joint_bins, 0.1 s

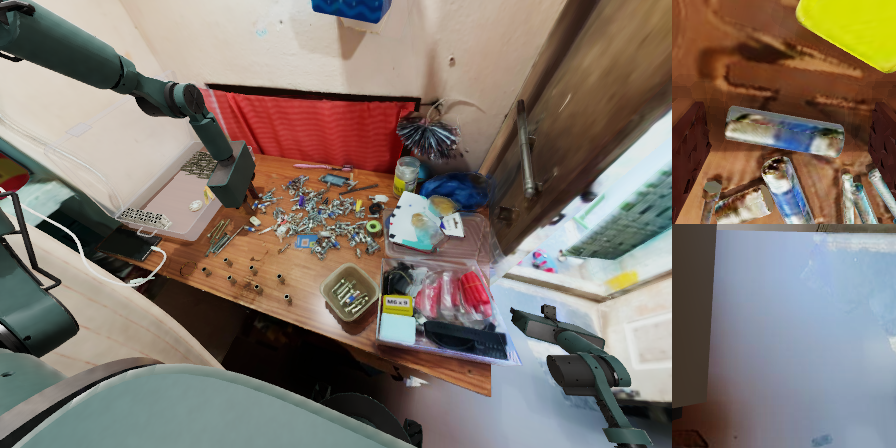R joints 118 -88 72 76 -9 -52 -158, 598 -409 -308, 58 -2 -81, 0 -100 2, 86. L joints -79 74 102 -107 12 -42 82, 563 418 18, 1 0 -100, 96 29 1, 46. Base. Head 20 55. Camera 257 19 467, 53 27 -80, 32 -94 -10

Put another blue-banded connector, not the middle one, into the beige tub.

128 128 128 128 128 128 128 255 129 128 128 128 128 129 128 135 128 128 128 128 128
